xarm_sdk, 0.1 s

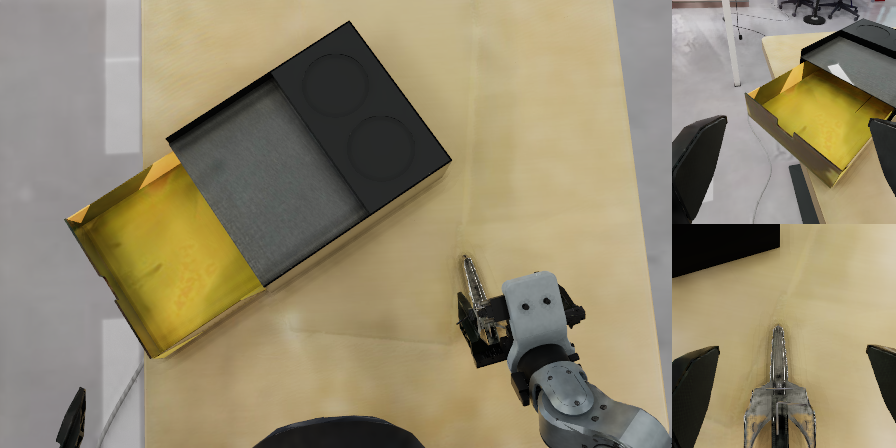R 201 -181 96, 73 10 -68, 14 -99 1, 81. L 148 288 181, 91 -31 -26, -31 -95 4, 82. Camera 149 5 859, 19 -2 -98, -10 -99 0
right.set_servo_cartesian([201.1, -181.1, 95.6, 179.4, -47.1, 8.6])
right.set_gripper_position(843)
left.set_servo_cartesian([148.1, 288.0, 181.2, 171.9, -74.5, -10.5])
left.set_gripper_position(850)

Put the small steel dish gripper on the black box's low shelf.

right.set_servo_cartesian([195.6, -177.6, 92.4, 180.1, -47.2, 8.2])
right.set_gripper_position(846)
